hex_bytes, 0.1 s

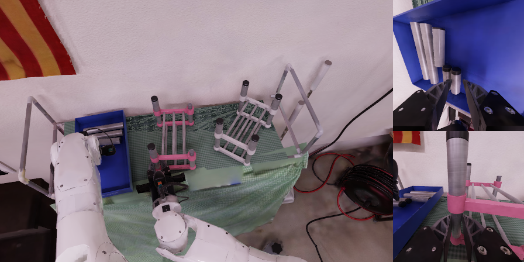R -131 775 326, -27 26 93, 96 1 28, 16. L -355 784 350, -26 89 37, 20 42 -88, 30. Camera 813, 0 87 50, 100 0 0

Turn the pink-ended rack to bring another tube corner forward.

80F8137CF8957FE7DAFFF7F17DB7977F5802800AAC
